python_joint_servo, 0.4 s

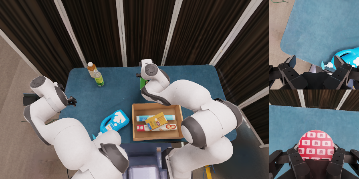R joints 30 0 -5 -136 -26 161 -6, 537 11 248, 47 7 -88, 16 -99 1, 58. L joints 39 -39 7 -153 4 114 -30, 234 495 302, 0 0 -100, 46 -89 0, 85. Camera -93 49 1205, 47 3 -88, 5 -100 -1
right.servo_j([0.529, -0.008, -0.081, -2.372, -0.446, 2.807, -0.101])
right.gripper.move(0.058)
left.servo_j([0.681, -0.682, 0.114, -2.667, 0.077, 1.992, -0.527])
left.gripper.move(0.085)

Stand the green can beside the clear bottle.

right.servo_j([0.578, 0.061, -0.031, -2.289, -0.382, 2.799, -0.179])
right.gripper.move(0.018)
